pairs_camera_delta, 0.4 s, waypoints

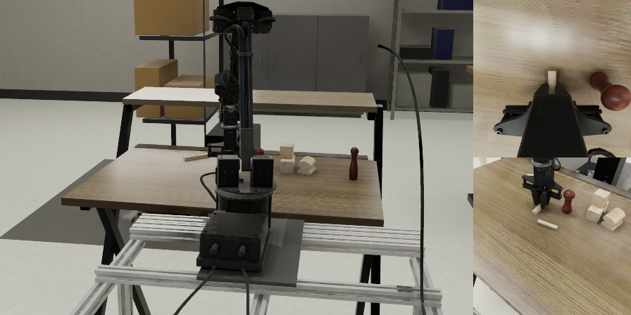R -15 23 1370, -1 95 30, 100 1 -2, 10. Camera 402, 0 -96 -26

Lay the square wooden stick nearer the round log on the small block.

position x=+0 y=+5 z=-2 rotation rx=-0.7 ry=+0.0 rz=-0.2 grip=+6
